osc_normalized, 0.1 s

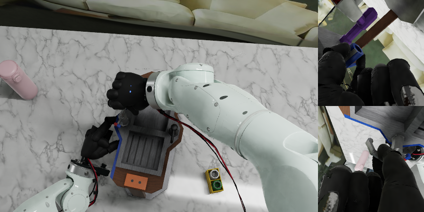R 453 78 322, -31 16 -94, -46 -89 0, 5, tips 25 -141 180, 15 -154 178, -10 -138 116, 10 -132 107, 20 -121 92. L 430 94 165, 30 -94 18, 95 31 0, 22, tips 0 137 191, 2 170 195, -10 135 108, 3 134 100, 19 124 93. Camera 168 -31 1122, 34 3 -94, 8 -100 0

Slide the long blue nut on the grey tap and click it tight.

[0.000, 0.000, 0.000, 0.000, 0.000, 0.000, 1.00, 0.000, 0.000, 0.000, 0.000, 0.000, 0.000, 0.000, 0.000, 0.000, 0.000, 0.000, 0.000, 0.000, 0.000, 0.000, 0.000, 0.002, 0.001, 0.000, 0.000, 0.000, 1.00, 0.000, 0.000, 0.000, 0.000, 0.000, 0.000, 0.000, 0.000, 0.000, 0.000, 0.000, 0.000, 0.000, 0.000, 0.000]
